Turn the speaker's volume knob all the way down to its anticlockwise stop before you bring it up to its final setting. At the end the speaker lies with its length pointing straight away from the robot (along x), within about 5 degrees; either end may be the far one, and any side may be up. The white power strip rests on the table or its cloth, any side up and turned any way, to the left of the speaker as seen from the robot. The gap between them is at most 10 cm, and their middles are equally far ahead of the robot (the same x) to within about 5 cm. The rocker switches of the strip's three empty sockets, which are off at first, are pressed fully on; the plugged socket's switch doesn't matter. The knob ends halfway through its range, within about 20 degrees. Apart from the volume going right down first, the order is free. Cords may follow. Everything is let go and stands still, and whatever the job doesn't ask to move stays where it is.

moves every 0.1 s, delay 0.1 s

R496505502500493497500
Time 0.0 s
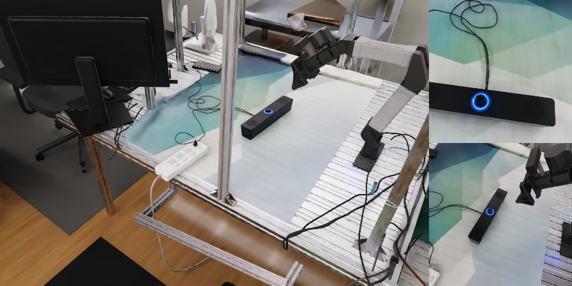C540 R581675556442570542558499582074

R492510504501486493500
R489515506501480490500
R489522506500476487500
R489525505500475486500
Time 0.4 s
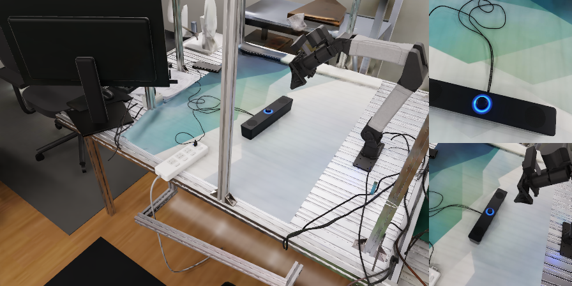C540 R579676558441572536548495588074

R488523506500474487500
R487521506500473488500
R488521507501473488500
R488521506501473488500
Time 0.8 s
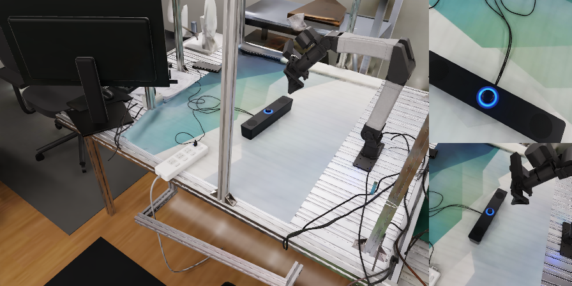C540 R575681559444580522524491597074

R488522506501473488500
R487522507501473488500
R487523507501473488500
R487523507501473489500
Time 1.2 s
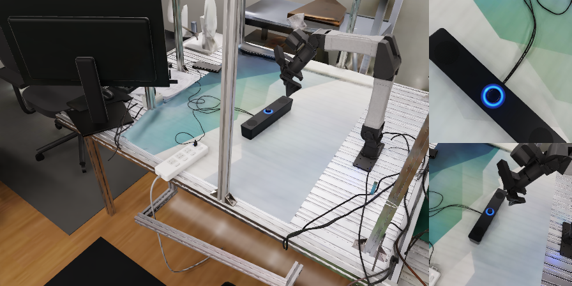C540 R572686561450586509498489599074

R487523506500473489500
R487523506500473489500
R486524506501473489500
R486525505501473489500
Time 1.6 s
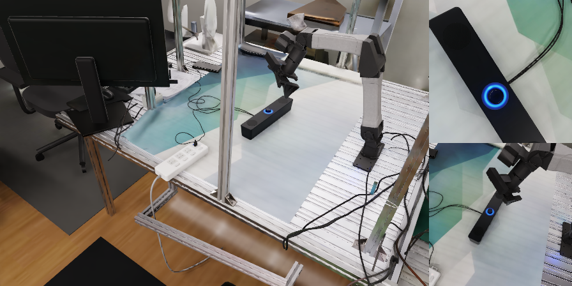C540 R569690564460592498473490596074

R485525504501472488500
R489521502500480491500
R490520503501481492500
R493519502501483491500
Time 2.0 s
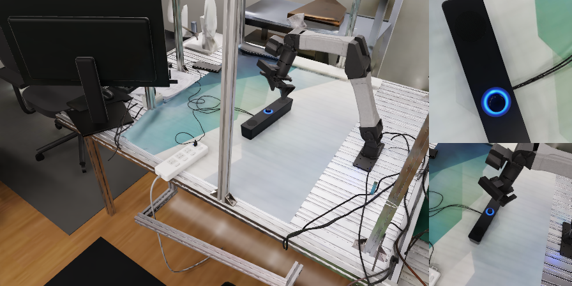C540 R565694566469595490451493587074

R492520503501483491500
R494520502500487492500
R496520502500488492500
R497518502500488492500
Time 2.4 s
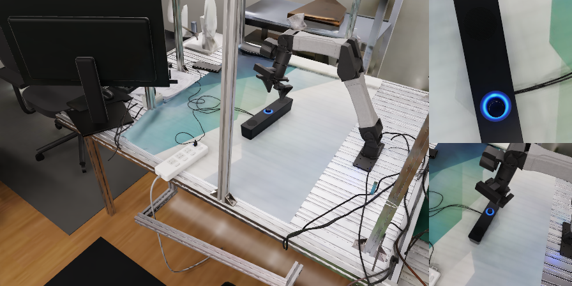C540 R563696567475596486440496580074

R496519502501487492500
R495521502501486491500
R496520501500489491500
R498518500500492493500
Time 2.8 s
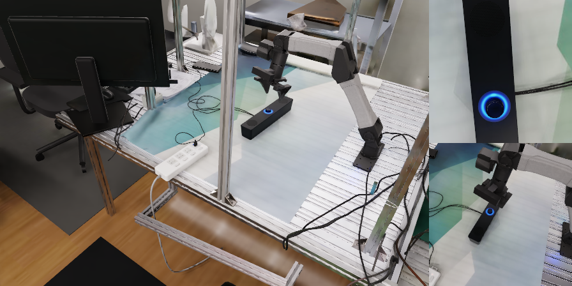C540 R562698568481597485432498573074

R499516499500495495500
R501514498500496495500
R501514498499497495500
R501514497499498495500
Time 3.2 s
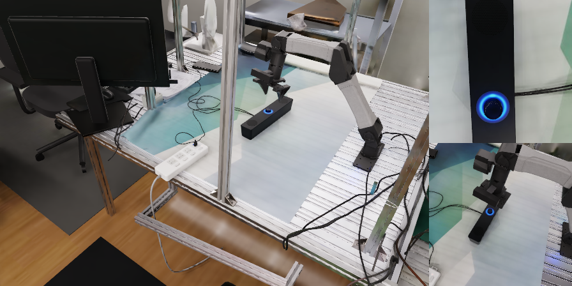C540 R561698568483597485429498570074

R501513498499498496500
R501509498499499497500
R502505499
R502503499
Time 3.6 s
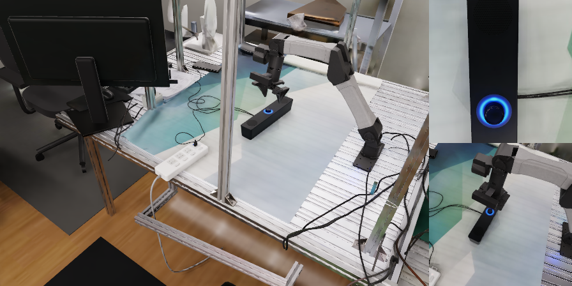C540 R561701568486598484427500569074

R502502499
R502502499
R501502499
R501502499
hold
R501502499
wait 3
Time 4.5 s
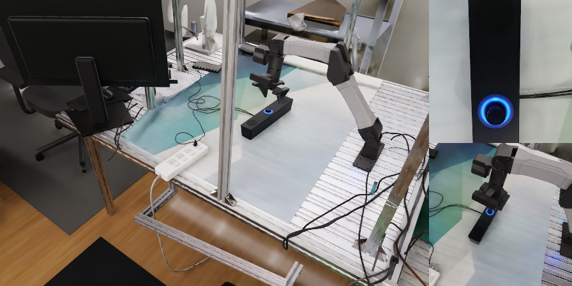C540 R561702568487598484427501569074

hold
R498506493
R496511487
R492515485
R488512486
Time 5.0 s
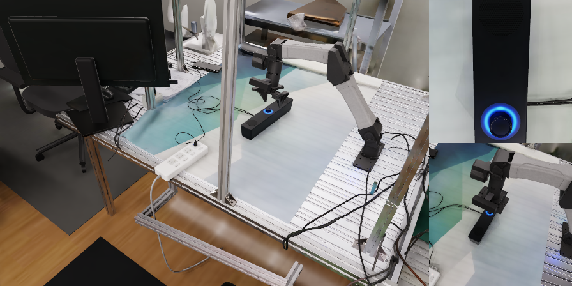C540 R561707565490598482426505568074

R491501493502501503500
R493501495502502503500
R493503497502502503500
R494504496502502503500
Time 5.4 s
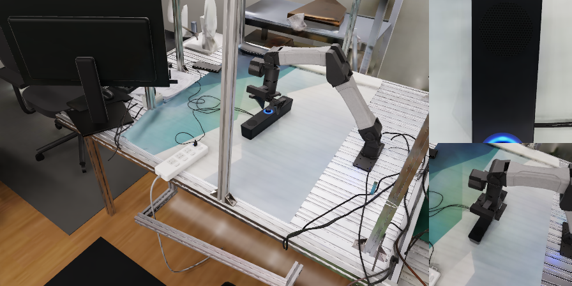C540 R559713562490598482426505567074

R495499497502502503500
R496498498502502503500
R496497500502502503500
R496497501502502503500
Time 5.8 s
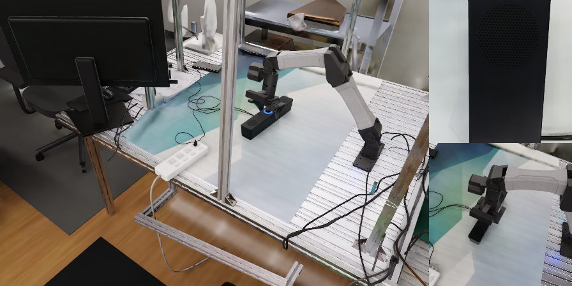C540 R558717560490598482426505567074

R496497501502502503500
R496498500502502503500
R496499500502502503500
R496496500502502503500
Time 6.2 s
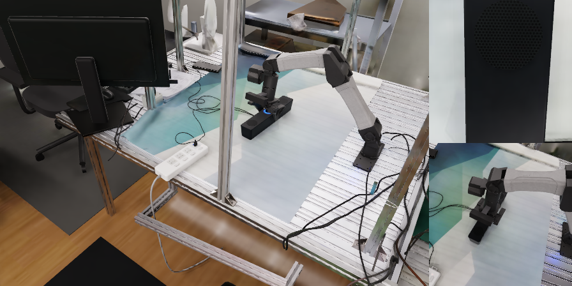C540 R558719560490598482426505567074

R496493501502502503500
R496491501502502503500
R496491502502502503500
R496490502502502503500
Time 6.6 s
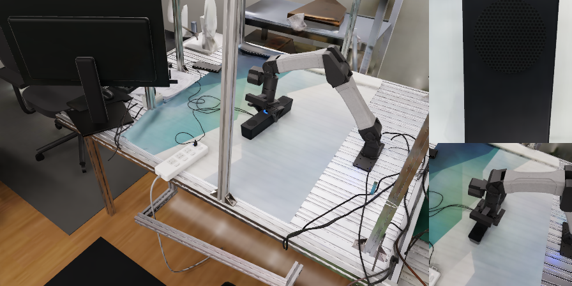C540 R558721560490598482426505567074

R497490501502501502500
R497491501
R497491501
R497491502
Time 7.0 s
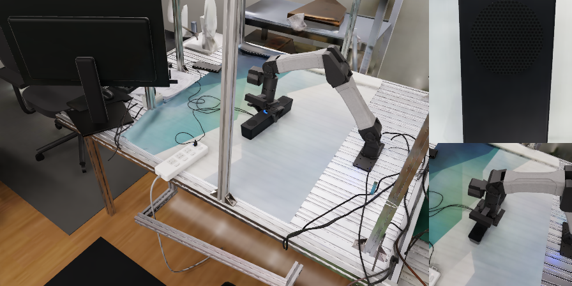C540 R558721560490598483427504568074

R498491502
R498493502
R498495502
R499498501
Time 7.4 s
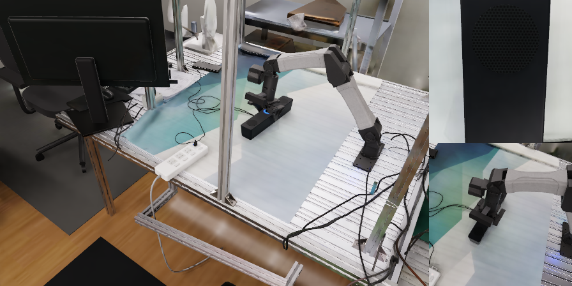C540 R557719560488598484427503568074

hold
hold
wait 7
R500500501500500500460
R500501501500500500460
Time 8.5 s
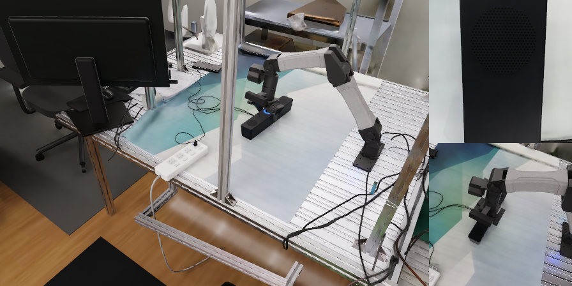C540 R557718560487598484427502568066

R501501499499500500460
R501502499499500500460
R501502499499500500460
R502502499499500499460
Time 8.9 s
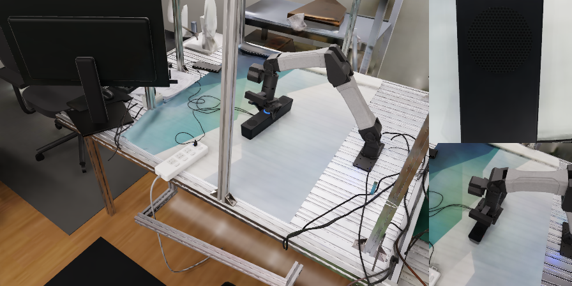C540 R557718560487598485427501568056

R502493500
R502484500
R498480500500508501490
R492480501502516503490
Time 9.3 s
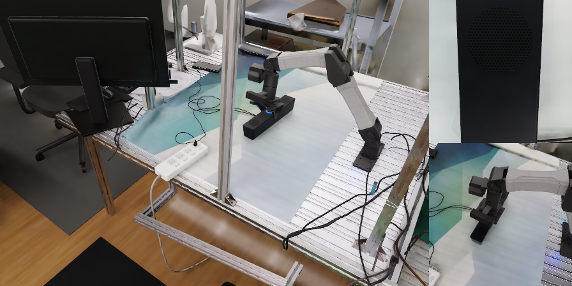C540 R559716559490598483427505568056

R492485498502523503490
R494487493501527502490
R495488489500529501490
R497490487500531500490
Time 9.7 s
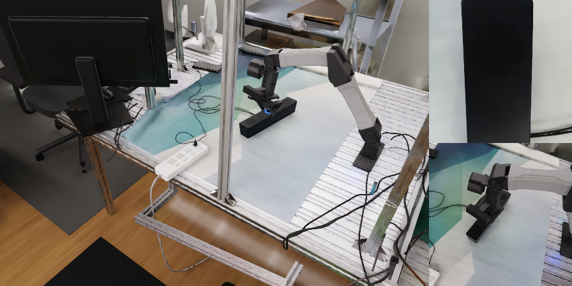C540 R556712559485598487438501579056

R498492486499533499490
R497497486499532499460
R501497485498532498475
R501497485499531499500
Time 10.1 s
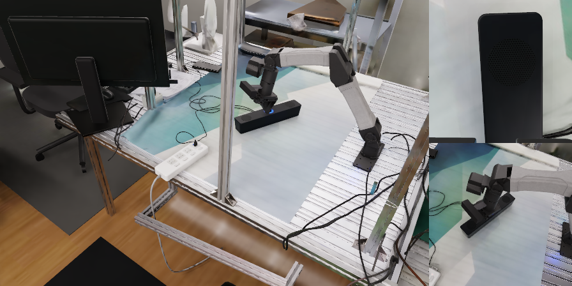C540 R555710556482598491463501593002

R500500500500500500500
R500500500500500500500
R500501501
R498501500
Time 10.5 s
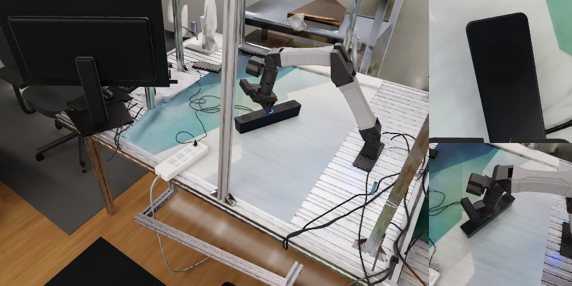C540 R554709554481598494473501596000

R499502501
R499489501
R499477501
R506479511500496501540
R512490519501492501540
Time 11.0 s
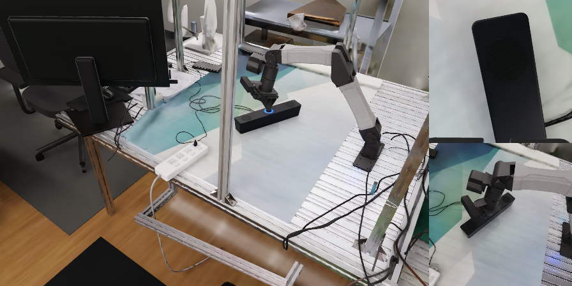C540 R555704554481598494473501596004

R519499521500489499540
R516500517500491500540
R515500512499491500526
R514500508498491500513
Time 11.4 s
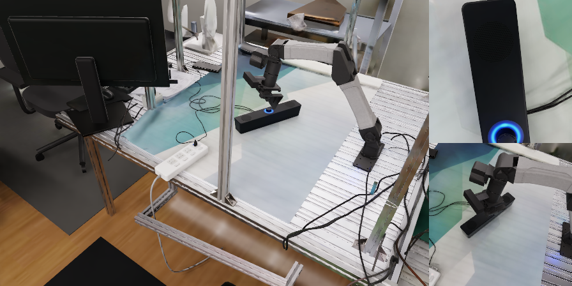C540 R559702560482598494467499594068

R514501507498492499500
R514502507498493499500
R512502505498494499500
R512502504497494499500
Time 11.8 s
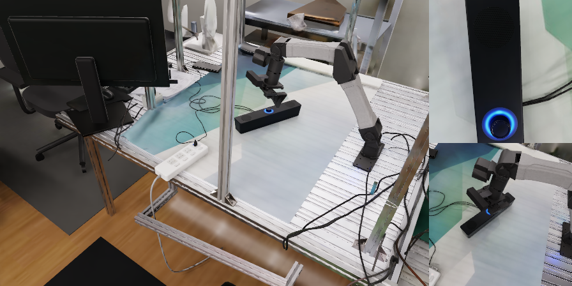C540 R561702563482598494460499592074

R512502504497495500500
R511502504497495500500
R510502503498496500500
R507502500498497500500
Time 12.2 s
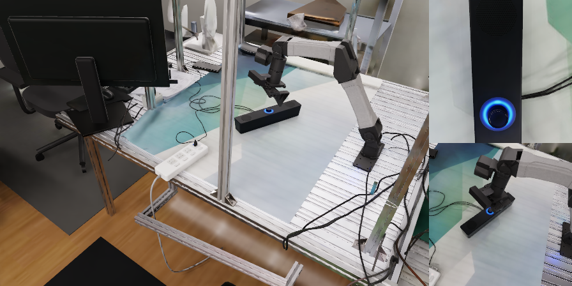C540 R564702566483598492457499590074

R506502498497498500500
R505502498
R505502498
R505502498
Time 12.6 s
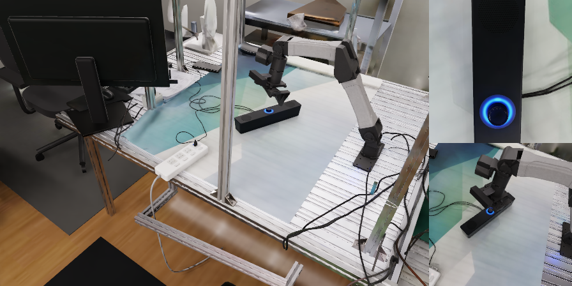C540 R564702566483598492455499589074

R505502498
R504502498
R502501498
hold
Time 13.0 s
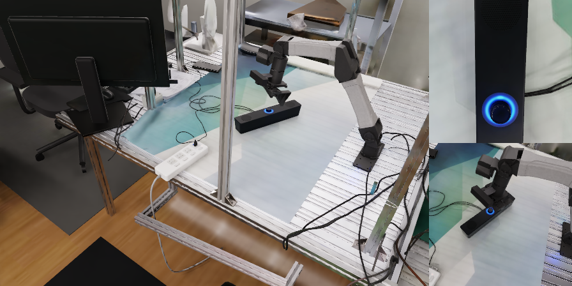C540 R565702566483598490455501589074

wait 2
R494505496
R487509493501501499500
R482517491
R479525491
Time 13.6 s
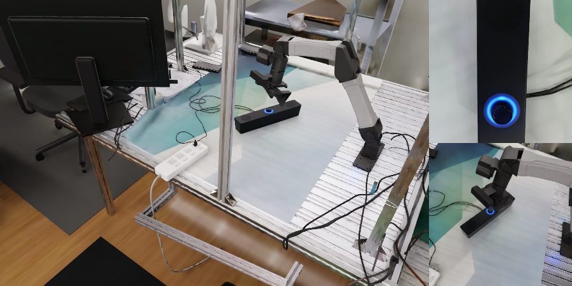C540 R564702565482598490455501589074

R482532490
R488537491498502496500
R492538492498502494500
R494533494498502494500
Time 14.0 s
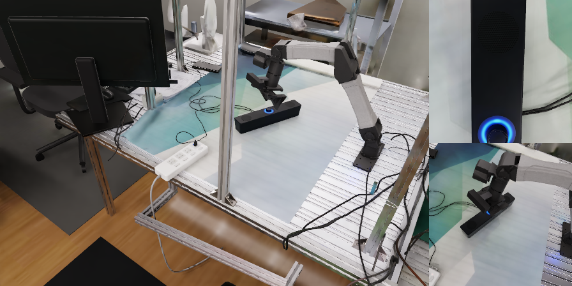C540 R559705564478597492455498589074

R495531494498501494500
R495530495499501495500
R496531495499501495500
R497531494499501495500
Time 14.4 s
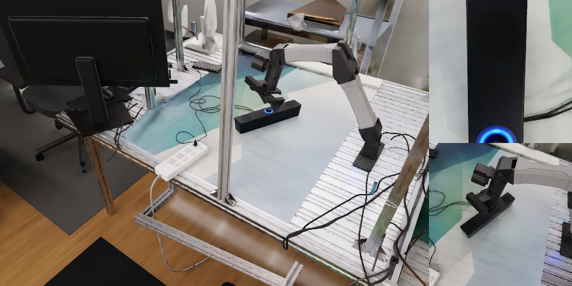C540 R559709563479597491455498589074

R496531494499501495500
R496530494499501495500
R497527495499501495500
R498525495498501494500
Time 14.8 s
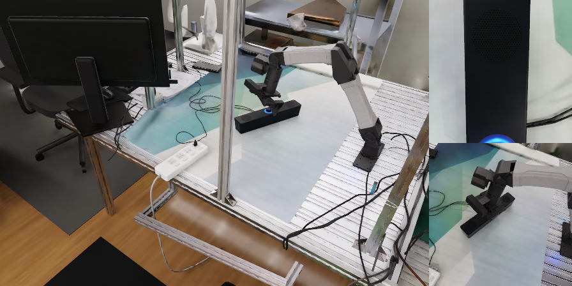C540 R558712563478597492455498589074

R498523495498501494500
R497522495499501495500
R497520496499500495500
R497520496499500495500
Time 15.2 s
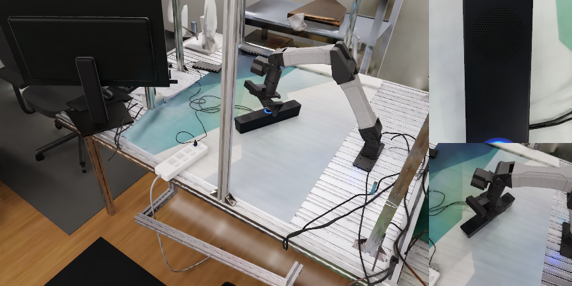C540 R558713562480597491456499590074

R497517497499500496500
R497509499
R497500502
R497496503
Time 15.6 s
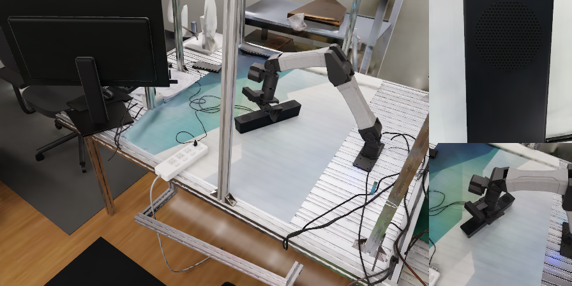C540 R558719560484598488455504589074

R497496503
R497496503
R498497502
R499499501
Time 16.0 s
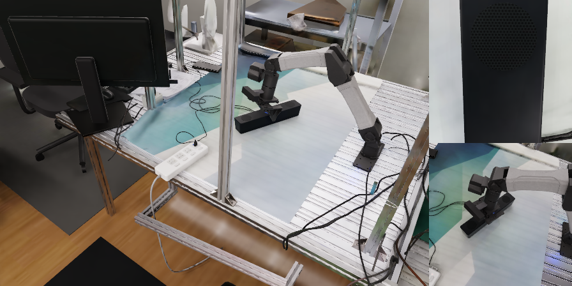C540 R558718561484598489456503590074

hold
hold
R500499500500500500460
R500499500500500500460
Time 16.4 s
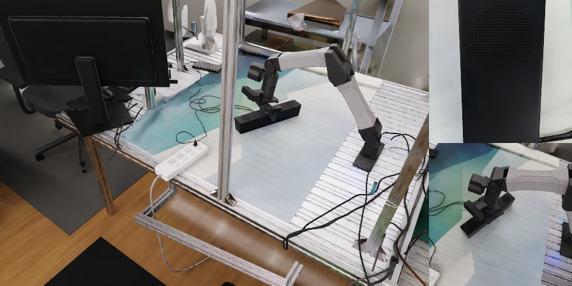C540 R557718561483598490456502590066

R501499499500500500460
R501500499500500500460
R501500499500500500460
R501500499500500500460
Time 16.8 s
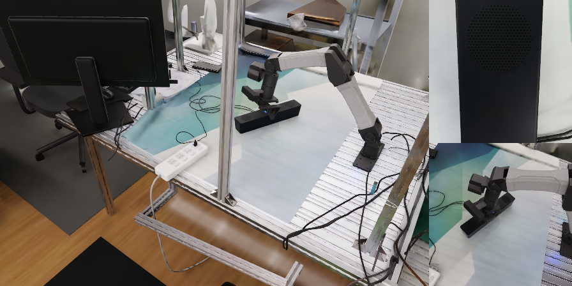C540 R557718562483598490456501590056

R501492499
R501485499
R499481496500508500490
R494479494501516502490
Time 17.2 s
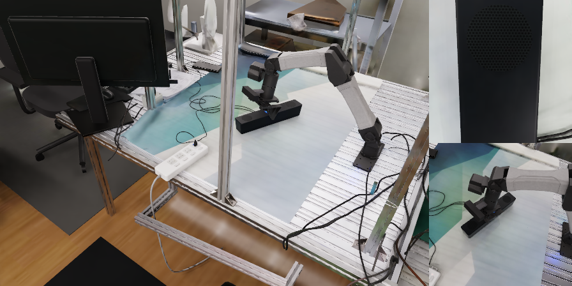C540 R559717561485598489456503590056

R490479492502523503490
R491480488502526503490
R490480488503528504490
R490479488504529504490
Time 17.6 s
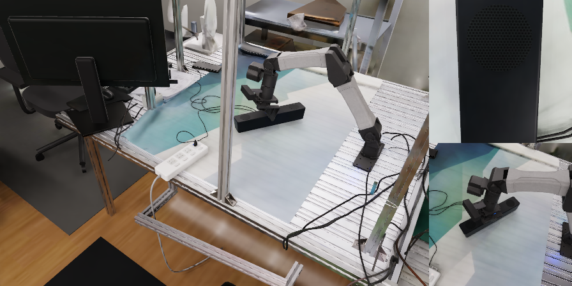C540 R557716557485599491474505596056

R494479486503530503490
R496478485503530503490
R496478485503530504490
R497477485504531504490
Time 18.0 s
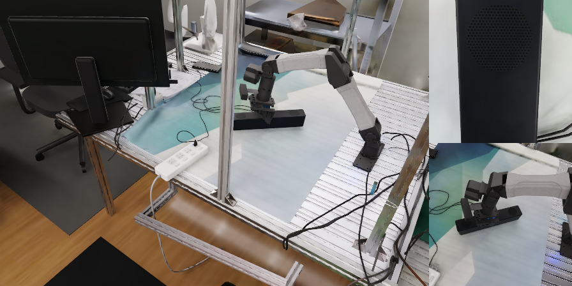C540 R555716552485599496501504600056

R497477486504531504490
R497478487504531504490
R497479487504531504490
R497480486504531504490
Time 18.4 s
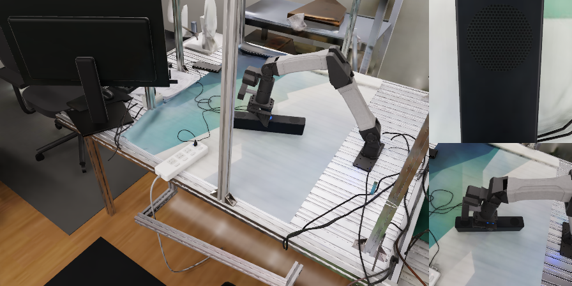C540 R553716546486599502528502596056

R497482487504531504490
R497485489504531504490
R499487495504524504490
R501489501504516504490
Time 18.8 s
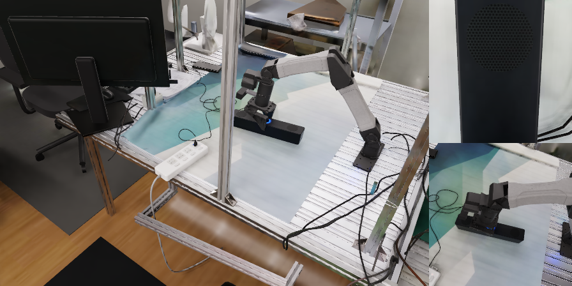C540 R552717541488599507552501585056

R503490505504510503490
R504492507504506503490
R505494507505505502490
R505495507504504502490
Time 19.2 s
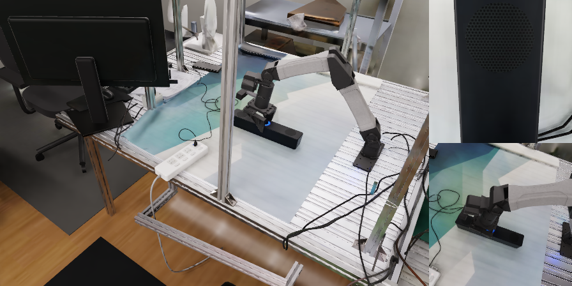C540 R551718539487599508558501582056

R505494507504504501490
R505497507504504501490
R505499507504504501490
R505499507504504501490
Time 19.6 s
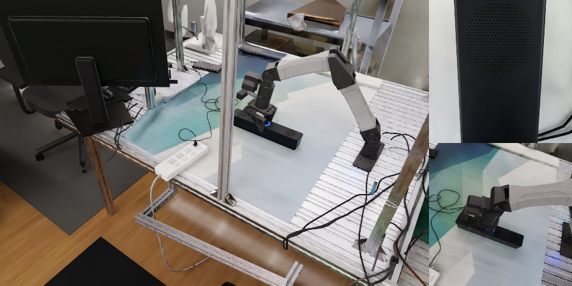C540 R551718539486599509558501581056

R505499507503504500490
R506499507503504500490
R505499507503504500490
R505499507503504500490
R505499507503504500490
